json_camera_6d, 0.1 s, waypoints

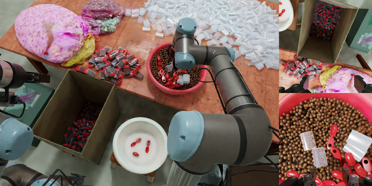R 175 -148 1039, -3 37 93, 31 89 -34, 55. L -370 -52 692, 2 -1 100, -100 -7 1, 88. Camera 1014, 2 -44 -90
{"right": {"position": [0.175, -0.148, 1.039], "rotation": [0.951, -0.275, 0.140, 0.307, 0.889, -0.341], "gripper": 0.055}, "left": {"position": [-0.370, -0.052, 0.692], "rotation": [-0.065, 0.998, 0.011, -0.998, -0.066, 0.015], "gripper": 0.088}}

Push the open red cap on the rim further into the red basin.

{"right": {"position": [0.200, -0.088, 1.014], "rotation": [1.000, 0.026, -0.005, -0.026, 0.969, -0.247], "gripper": 0.055}, "left": {"position": [-0.370, -0.052, 0.692], "rotation": [-0.065, 0.998, 0.011, -0.998, -0.066, 0.015], "gripper": 0.088}}
